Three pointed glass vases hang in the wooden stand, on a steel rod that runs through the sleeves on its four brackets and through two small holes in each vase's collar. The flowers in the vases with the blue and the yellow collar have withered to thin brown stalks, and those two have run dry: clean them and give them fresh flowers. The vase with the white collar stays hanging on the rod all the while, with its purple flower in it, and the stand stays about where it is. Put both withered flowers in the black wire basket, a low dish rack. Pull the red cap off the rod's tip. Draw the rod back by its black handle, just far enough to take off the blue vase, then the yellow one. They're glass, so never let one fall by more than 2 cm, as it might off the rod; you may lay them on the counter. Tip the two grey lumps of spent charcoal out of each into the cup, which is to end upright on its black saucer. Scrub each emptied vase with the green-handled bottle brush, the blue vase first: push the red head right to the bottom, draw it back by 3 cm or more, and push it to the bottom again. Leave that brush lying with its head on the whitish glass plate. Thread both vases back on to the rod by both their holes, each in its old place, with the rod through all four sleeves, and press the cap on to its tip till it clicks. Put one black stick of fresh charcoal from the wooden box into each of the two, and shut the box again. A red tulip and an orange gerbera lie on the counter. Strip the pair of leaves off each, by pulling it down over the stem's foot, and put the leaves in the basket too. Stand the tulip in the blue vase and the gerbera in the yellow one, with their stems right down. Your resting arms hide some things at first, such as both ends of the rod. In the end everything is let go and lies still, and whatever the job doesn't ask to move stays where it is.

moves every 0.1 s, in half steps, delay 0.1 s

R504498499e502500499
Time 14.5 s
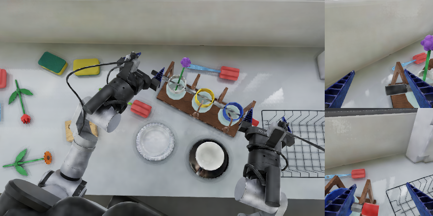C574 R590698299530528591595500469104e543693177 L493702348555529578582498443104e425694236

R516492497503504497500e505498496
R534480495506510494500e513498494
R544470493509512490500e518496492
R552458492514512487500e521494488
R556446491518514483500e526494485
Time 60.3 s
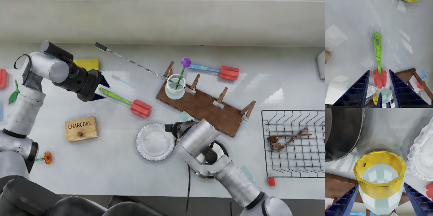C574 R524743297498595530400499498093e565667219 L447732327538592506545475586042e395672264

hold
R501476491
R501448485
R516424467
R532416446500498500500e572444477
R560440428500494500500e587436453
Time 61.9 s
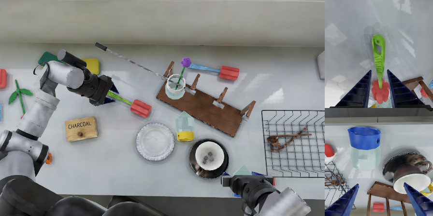C574 R571724247501596528400500503093e599631171 L453746327538592506544476587034e401676264

R539530448496518501500 L503506501502500499466
R522514478500510500500 L498500501500500500482
R507508489
L501498504
L501496504
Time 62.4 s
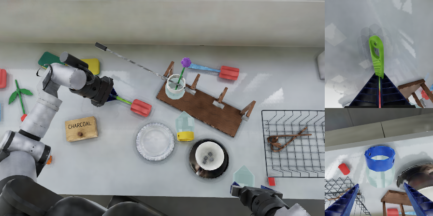C574 R578729239503596527401500514093e598627164 L454749327538592506544476587005e402677264

L501496502
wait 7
R500520506
R500540513497498499500
R500554513
R503556516
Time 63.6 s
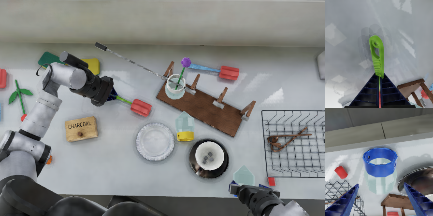C574 R578735241503597526401500513093e598632166 L454748327538592506544476587005e402677264

R502548512
R501540508
R501522504500500500460
R500508500500500500460
R500500500500500500460
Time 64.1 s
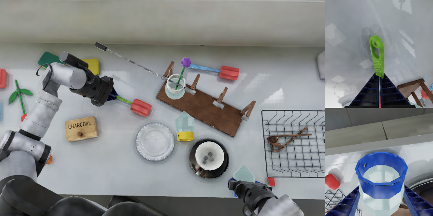C574 R578744243504597525401500513078e597641169 L454748327538592506544476587005e402677264

R498500501500500500460
R498500501500500500460
R498500501500500500460
R498470501 L489474498
R498442501 L480448496
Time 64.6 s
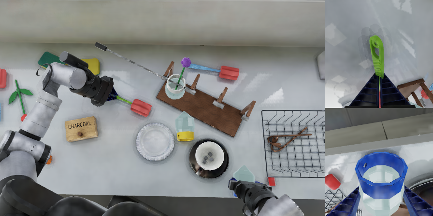C574 R578743243504597525401500514076e597640168 L454747327538592506544476587005e402676264

R499420528519514517490 L497426473494494502496
R495416546535530532490 L521416446486488503496
R498436549539538539490 L557436427479486501496
R492456549540540543490 L580460419475482502496
R497466546540542543490 L596470410473484503496
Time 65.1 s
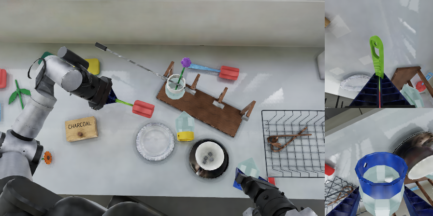C574 R576726252488587548410470532076e597630160 L459730315536593498533489594005e399675263

R497466546540540543490 L594468412473484503496e526502519
R494466549541540545490 L593468413473482503496e525496523
R498464549543542544490 L588468412473482503496
R500462549543544544490 L593468408473484501497
R502462548541546545490 L594468410473484501497
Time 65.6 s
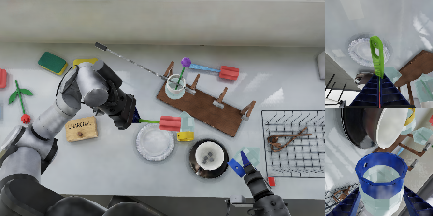C574 R574718265484555582448424540076e586648147 L483722292535592481514515598005e409677267

R500460549542544543490 L594468410473482503497e548498522
R500460549542542543490 L592466411473482503497e545492525
R503468539533534535490 L585470415475484502497
R504472530526526527490 L587470415475484500497
R503482516515514512490 L566476435479488501497e540496512
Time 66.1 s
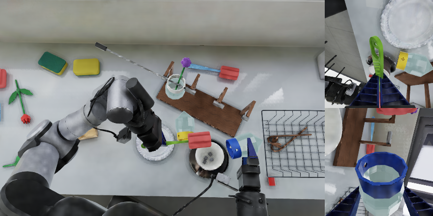C574 R573709276502521598493402521076e559677142 L507713270538585465496539592004e423679270

R503492503 L551482451485492501497e522486520
R504496501 L522496478494496502497
R503494501 L507500489
R503494501
R503492501
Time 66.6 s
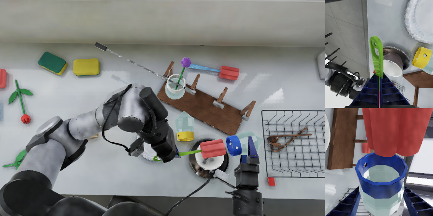C574 R573709277506517598497402517076e554681143 L516710261540583460491547588004e429678272

R503492501
R503492503
R503492503
R503492501
R503492501
R501492504
R501492504
R503492501
R503492501
R501492504 L518502498498496505497
R501492504 L539506495493492511497
R503492501 L547504501496496506497
R503492501 L546502510e529472528
R501492502 L556500515e536466532
R501492504 L566502519
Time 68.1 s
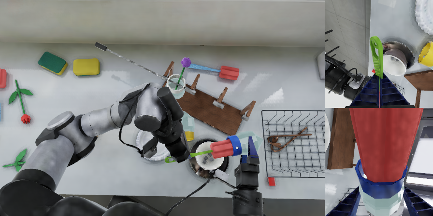C574 R573709277506517598497402517076e554681143 L526711261538582458486550585002e438675275

R503492503 L577500516
R503492501 L581502519
R501492502 L565502518
R501492504 L547500513e539468510
R503492503 L527500510e517474513
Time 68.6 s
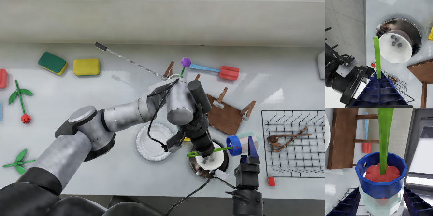C574 R573709277506517598497402517076e554681143 L544711265538582458486550586000e453669277

R501494502 L513500508
R499494503 L504500505
R499492503
R499494503 L475498496
R499494503 L445498489
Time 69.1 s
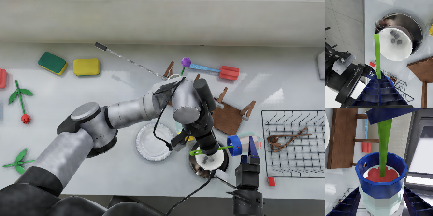C574 R574709277506517598497402517076e554681143 L546711266538583459486549586000e455666278

R499494503 L435500489
R499492503 L440498487
R499492503 L497498499
R501494502 L553498511
R501496502 L566496513
